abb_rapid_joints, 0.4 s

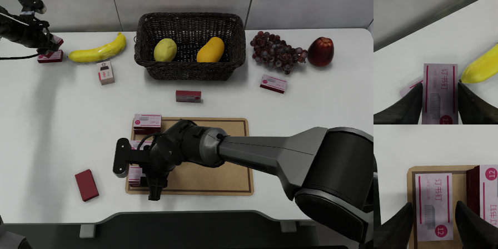R joints 60 119 -73 17 31 -43, 206 94 47, 2 38 -93, 100 -1 2, 48. L joints 16 138 -118 -19 50 54, 573 389 74, 46 -17 -87, -44 -90 -6, 36. Camera 2 -2 699, 45 1 -89, 1 -100 -1
T_ROB_R: MoveAbsJ [59.6,118.7,-73.1,16.7,31.2,-43.1], vmax, fine, tool0;
T_ROB_R: g_MoveTo 47.8;
T_ROB_L: MoveAbsJ [15.7,137.7,-117.8,-19.0,50.3,54.2], vmax, fine, tool0;
T_ROB_L: g_MoveTo 36.0;

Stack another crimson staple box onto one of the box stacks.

T_ROB_R: MoveAbsJ [55.4,111.5,-74.1,6.0,37.1,-20.9], vmax, fine, tool0;
T_ROB_R: g_MoveTo 83.6;
T_ROB_L: MoveAbsJ [7.8,121.7,-96.5,-24.2,53.5,78.6], vmax, fine, tool0;
T_ROB_L: g_MoveTo 24.0;
